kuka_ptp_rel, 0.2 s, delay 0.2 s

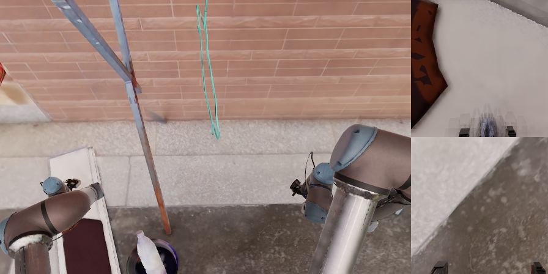R joints 71 -33 122 -179 -90 209, 479 -333 362, -1 0 -100, -74 -68 1, 75. L joints 118 17 46 -153 -89 75, 542 750 55, 0 0 -100, 72 69 0, 35. Camera 82 73 1631, 49 0 -87, 1 -100 0

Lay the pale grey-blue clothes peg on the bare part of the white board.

L: PTP_REL {A1 -0.07, A2 -3.43, A3 4.52, A4 -1.00, A5 0.00, A6 -0.07}
L: GRIP(50.5)
